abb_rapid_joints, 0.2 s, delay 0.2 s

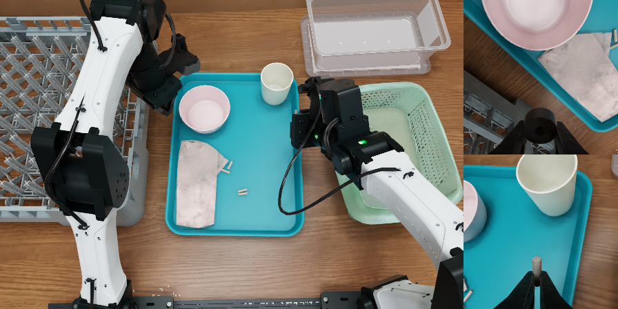R joints 19 83 50 -14 -6 12, 367 -115 134, 61 30 -73, 20 -95 -22, 4. L joints -10 128 125 -94 7 35, 392 157 158, -13 -11 -99, -70 -70 17, 21. Camera 9 19 868, 36 1 -93, -2 -100 -1
T_ROB_R: MoveAbsJ [18.6,83.1,50.0,-14.4,-6.0,12.4], vmax, fine, tool0;
T_ROB_R: g_MoveTo 4.4;
T_ROB_L: MoveAbsJ [-10.2,127.6,124.6,-93.5,6.7,35.2], vmax, fine, tool0;
T_ROB_L: g_MoveTo 20.9;

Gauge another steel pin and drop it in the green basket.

T_ROB_R: MoveAbsJ [0.3,83.8,61.9,-37.4,-2.7,15.3], vmax, fine, tool0;
T_ROB_R: g_MoveTo 0.0;
T_ROB_L: g_MoveTo 0.0;
